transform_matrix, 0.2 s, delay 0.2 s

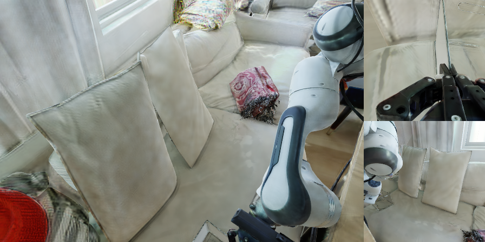R 284 350 127, -1 69 -72, 100 2 0, 4. Camera 278 544 845, 48 -54 -69, -78 -62 -5
matrix: -0.015 1.000 -0.012 0.284 0.719 0.019 0.694 0.350 0.695 0.002 -0.719 0.127; gripper: 0.004

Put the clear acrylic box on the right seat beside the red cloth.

matrix: -0.008 1.000 -0.006 0.284 0.722 0.010 0.692 0.350 0.692 0.002 -0.722 0.123; gripper: 0.000
